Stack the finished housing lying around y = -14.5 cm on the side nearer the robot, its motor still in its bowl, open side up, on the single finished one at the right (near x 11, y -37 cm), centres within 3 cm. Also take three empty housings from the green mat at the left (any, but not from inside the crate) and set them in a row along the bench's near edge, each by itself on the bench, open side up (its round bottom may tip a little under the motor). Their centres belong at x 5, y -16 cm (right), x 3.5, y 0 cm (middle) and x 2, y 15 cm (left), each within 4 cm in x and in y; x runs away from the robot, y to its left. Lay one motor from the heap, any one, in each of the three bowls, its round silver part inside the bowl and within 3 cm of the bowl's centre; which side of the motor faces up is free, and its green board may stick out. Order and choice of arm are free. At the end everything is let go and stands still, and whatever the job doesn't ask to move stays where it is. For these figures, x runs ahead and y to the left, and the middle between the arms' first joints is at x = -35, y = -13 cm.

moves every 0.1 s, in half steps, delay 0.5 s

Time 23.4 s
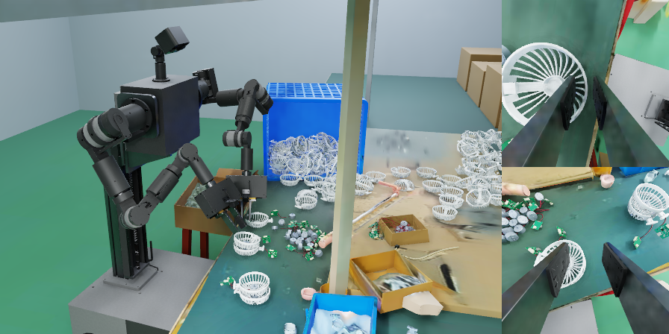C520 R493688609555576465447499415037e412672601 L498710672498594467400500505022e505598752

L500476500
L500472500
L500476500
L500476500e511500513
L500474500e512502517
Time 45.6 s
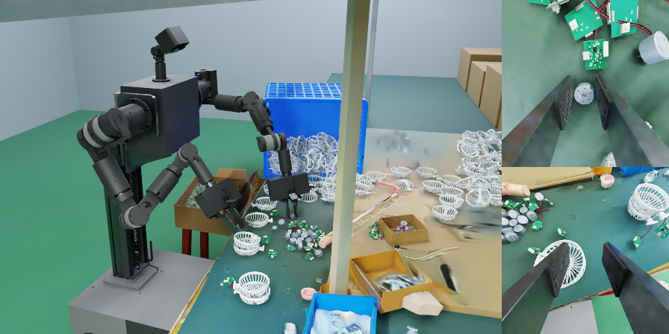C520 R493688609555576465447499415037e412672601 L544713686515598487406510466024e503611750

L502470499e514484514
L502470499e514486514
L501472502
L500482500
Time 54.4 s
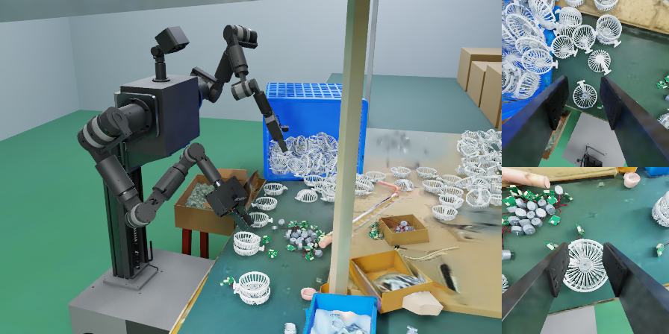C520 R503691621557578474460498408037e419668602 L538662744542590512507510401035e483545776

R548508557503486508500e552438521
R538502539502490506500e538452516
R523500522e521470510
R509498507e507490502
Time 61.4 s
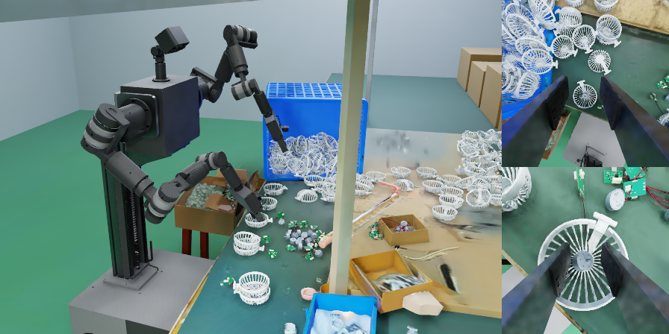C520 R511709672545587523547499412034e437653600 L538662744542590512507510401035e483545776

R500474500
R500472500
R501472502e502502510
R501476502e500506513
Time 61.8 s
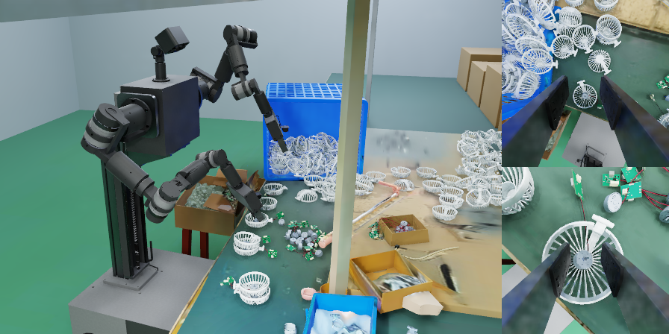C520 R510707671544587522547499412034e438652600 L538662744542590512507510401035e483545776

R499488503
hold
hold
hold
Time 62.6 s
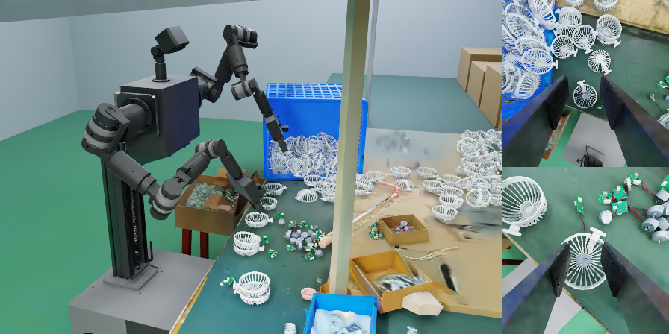C520 R511699672545587522546499411034e440651601 L538662744542590512507510401035e483545776

R596510499505516485500e516490532
R563504498503510490500e510492522
R525500499e505496509
R504500501
hold
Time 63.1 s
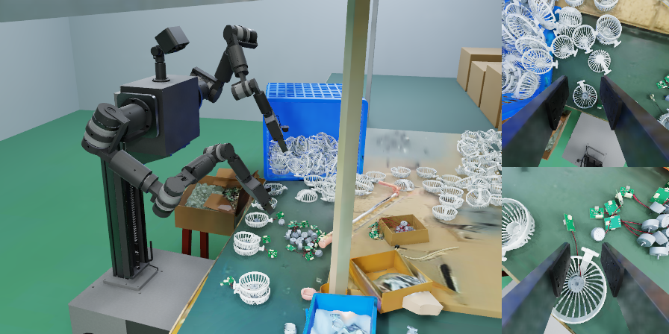C520 R524701672551583521540499408034e441650604 L538662744542590512507510401035e483545776

hold
hold
R500512500
R501522502
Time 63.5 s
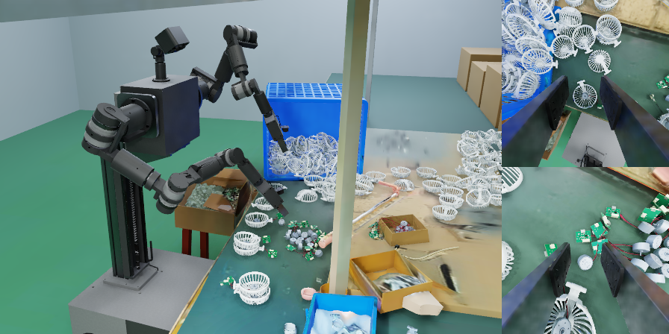C520 R534702672557580519534499406034e443649609 L538662744542590512507510401035e483545776

R501528502
R501528502
R500528500
R500528500
R500524500
R500516500
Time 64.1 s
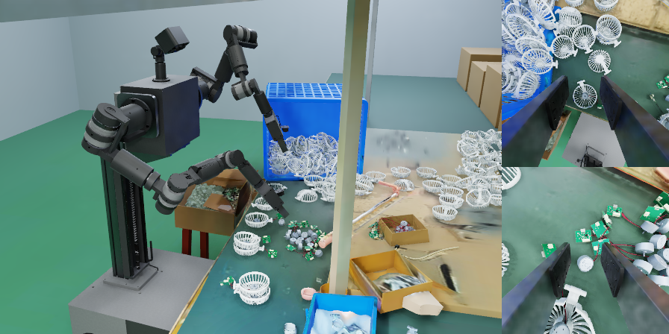C520 R535704672557580520534499406034e443649609 L538662744542590512507510401035e483545776

R500512500
R498508501499500498495
R500502500499500498495
R500500500500500500492
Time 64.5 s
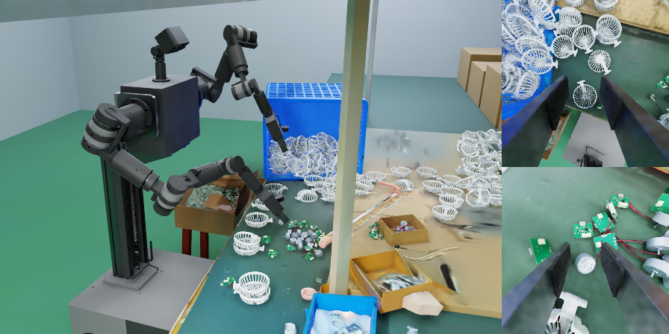C520 R535710672557580520534499406034e442651610 L538662744542590512507510401035e483545776

R500500500500500500492
R500500500500500500492
R500500500500500500495
R500500500500500500495
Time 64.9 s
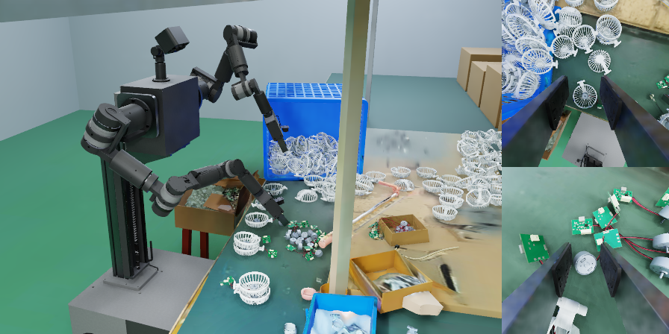C520 R535712672557580519534498406030e441652611 L538662744542590512507510401035e483545776

R500488500500500500506
R500476500
R500472500
R500472500
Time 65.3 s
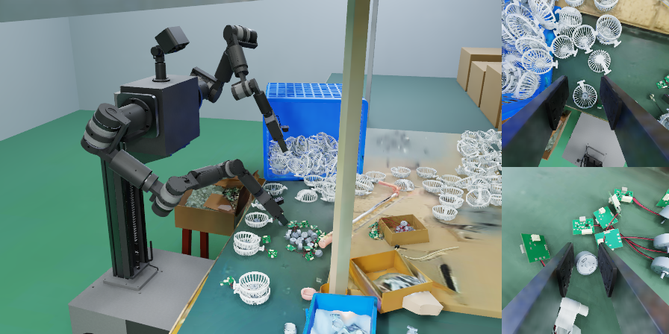C520 R535712672558580519534498406026e441652611 L538662744542590512507510401035e483545776

R500470500
R500470500
R500472500
R502480499
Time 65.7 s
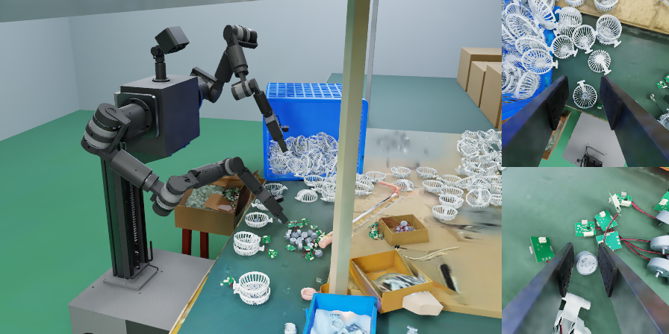C520 R535710673557580520535498406026e442651610 L538662744542590512507510401035e483545776

R502492499
hold
hold
hold
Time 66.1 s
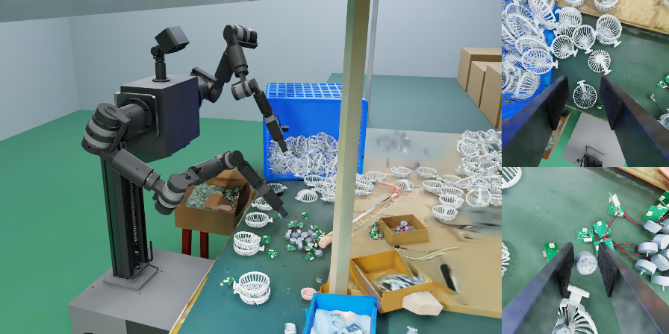C520 R534703673557580520534498406026e443649609 L538662744542590512507510401035e483545776

R486498554500486500500e509492520
R453494664501458502500e527474563
R420488736501440502500e535458596
R426488689502452499500e523464581
R465494579500480500500e509484535
R494498513
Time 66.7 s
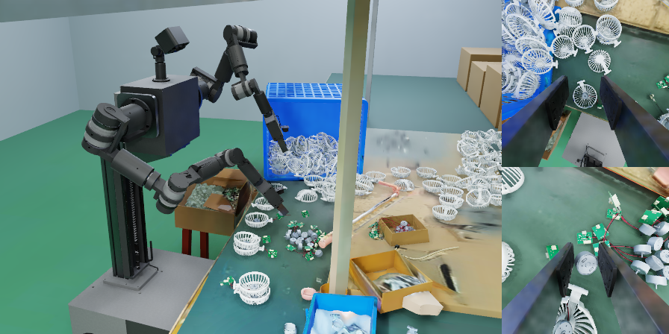C520 R534702674557580520536498407026e444648611 L538662744542590512507510401035e483545776

hold
hold
hold
R500512500
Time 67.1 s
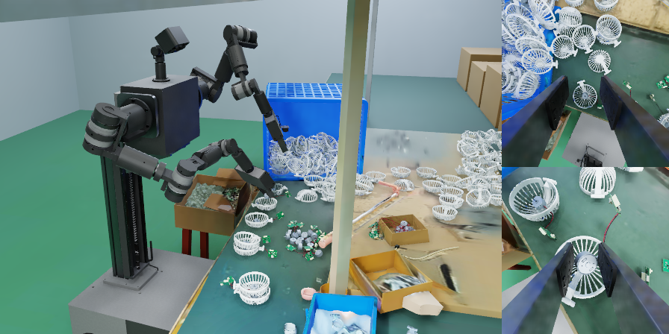C520 R521700711546580538564499424026e449642624 L538662744542590512507510401035e483545776

R497524499
R497528497501500497500
R497528499
R497530497
R497522499
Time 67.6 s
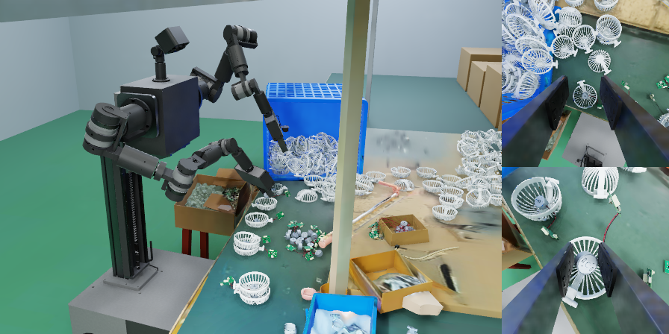C520 R521700711546580538565499424026e449642625 L538662744542590512507510401035e483545776

R500514500
R500512500
R500506500500502500514
R500502500500500500507
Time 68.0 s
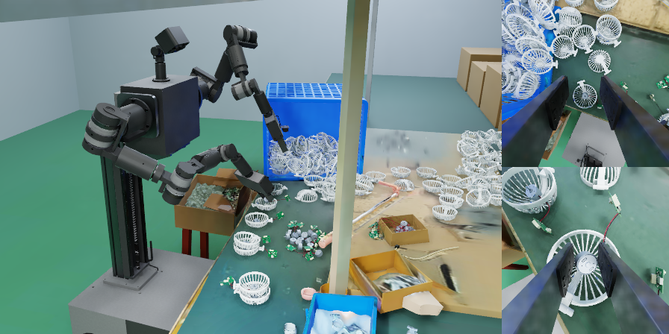C520 R521706711547579538565498424026e447645624 L538662744542590512507510401035e483545776

hold
hold
hold
hold
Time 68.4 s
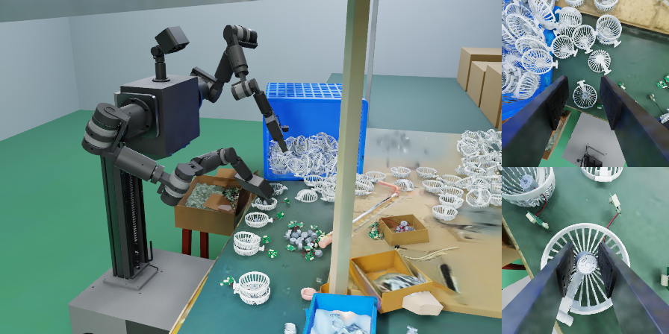C520 R521709711548579538565498424030e446646625 L538662744542590512507510401035e483545776

hold
R500488500
R500476500
R500472500
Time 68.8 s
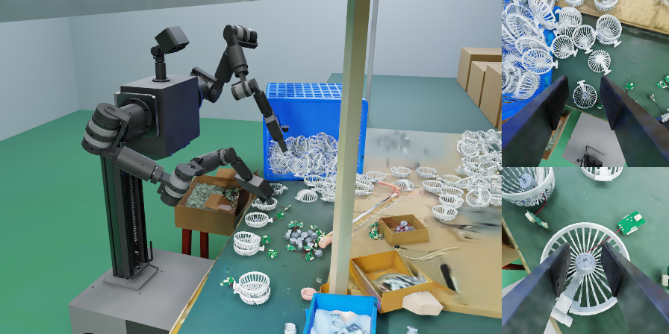C520 R521709711547579538565498424034e446646625 L538662744542590512507510401035e483545776

R500474500
R500474500
R500472500
R500472500
R502476499
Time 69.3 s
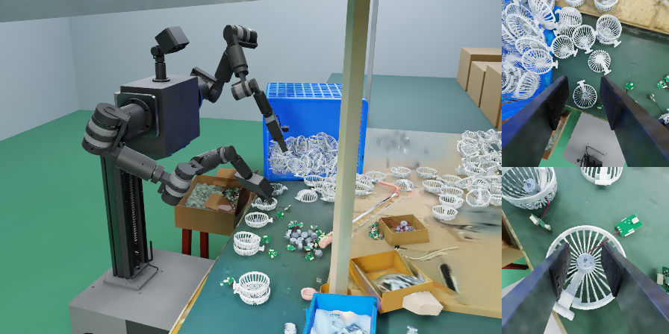C520 R520706711547579538565498424034e447645624 L538662744542590512507510401035e483545776

R502488499
hold
hold
hold
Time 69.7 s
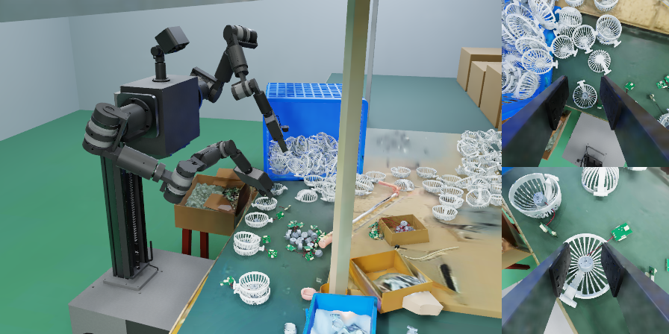C520 R520701711547579538565498424034e448643624 L538662744542590512507510401035e483545776

R498498488499502503500e501498496
R492488460496504508500e504494475
R483476425494506513500e506490451
R472462395491504516500e504484430
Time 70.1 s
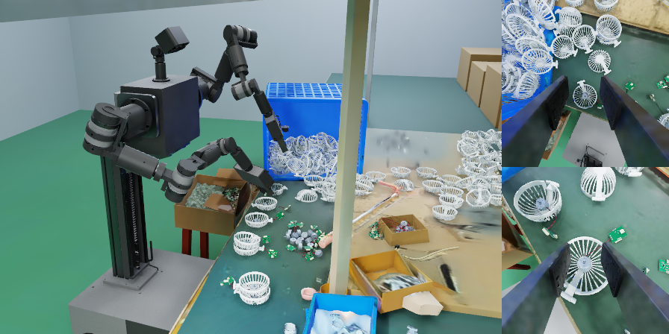C520 R521699711547579538565498424034e449642623 L538662744542590512507510401035e483545776

R462448378490502519500e500480419
R451436371489500517500e496476414
R445432373488498513500e491474418
R448438385486496509500e489476428
R456450409489496506500e488480445
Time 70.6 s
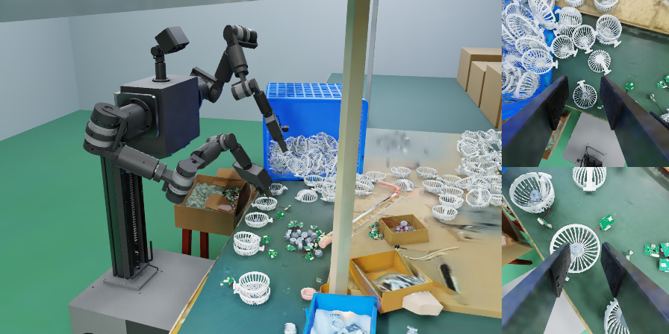C520 R517695700542584534563500422034e449640616 L538662744542590512507510401035e483545776

R471468444492496503500e491488465
R490488478e497494486
R499498496
hold
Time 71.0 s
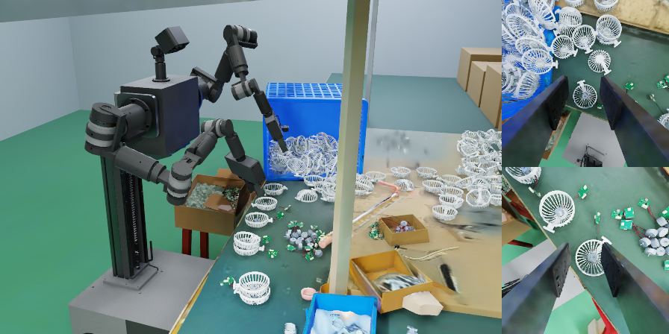C520 R507682674532591527563500423034e448636600 L538662744542590512507510401035e483545776

hold
hold
hold
hold
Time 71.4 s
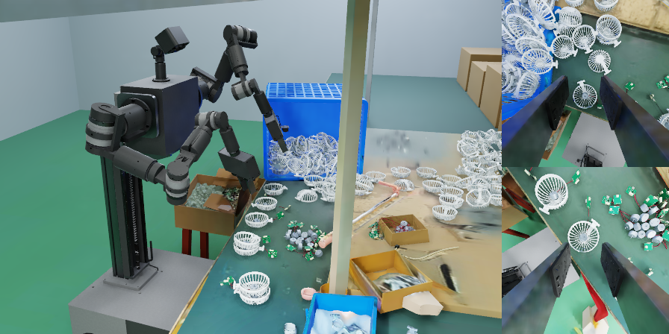C520 R502676664530593523565498424034e447633593 L538662744542590512507510401035e483545776

hold
hold
hold
hold
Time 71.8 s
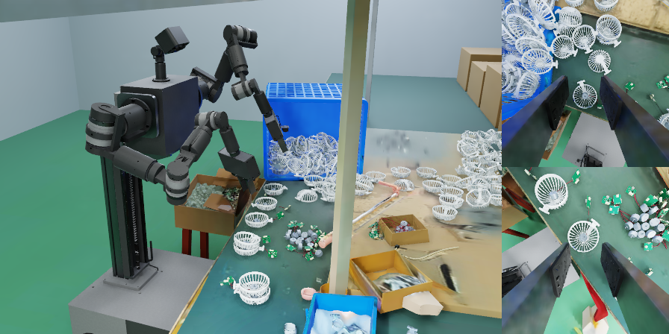C520 R502676664530593523565498424034e447633593 L538662744542590512507510401035e483545776

hold
hold
hold
hold
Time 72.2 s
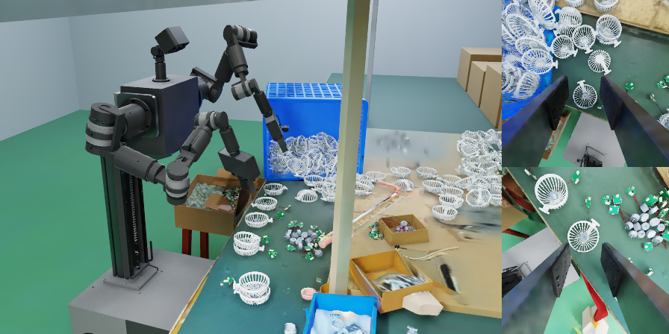C520 R502676664530593523565498424034e447633593 L538662744542590512507510401035e483545776

done
